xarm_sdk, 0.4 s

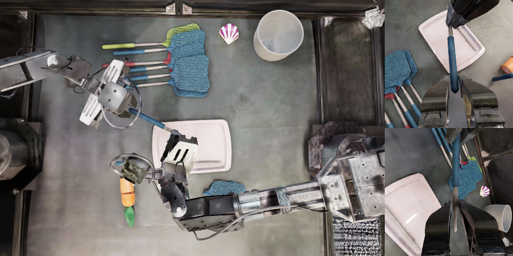R 49 7 157, 72 11 -69, 68 -35 65, 7. L 104 100 156, -34 -59 -73, -88 48 2, 12. Camera 0 -9 854, 10 -4 -99, 1 -100 4
right.set_servo_cartesian([48.7, 7.5, 157.0, 136.8, -18.9, 79.4])
right.set_gripper_position(91)
left.set_servo_cartesian([104.3, 99.7, 155.7, 178.4, -42.9, -117.4])
left.set_gripper_position(156)

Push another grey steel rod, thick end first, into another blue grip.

right.set_servo_cartesian([47.5, 10.1, 160.2, 136.9, -19.4, 80.1])
right.set_gripper_position(0)
left.set_servo_cartesian([104.6, 98.8, 156.2, 178.4, -43.1, -117.1])
left.set_gripper_position(333)
